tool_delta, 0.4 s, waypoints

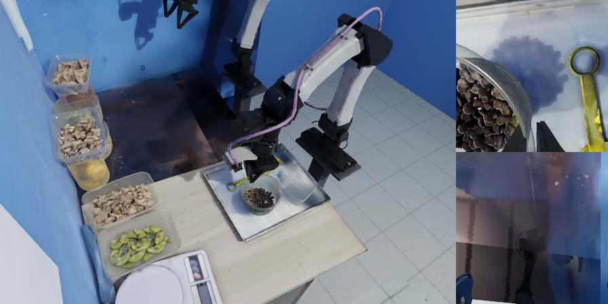R -159 422 979, -39 89 -25, -54 -1 84, 90. L 101 650 502, -17 96 -21, -39 13 91, 5. Camera 736, 4 74 68, 100 -5 0

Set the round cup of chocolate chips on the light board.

L638576524500500500495
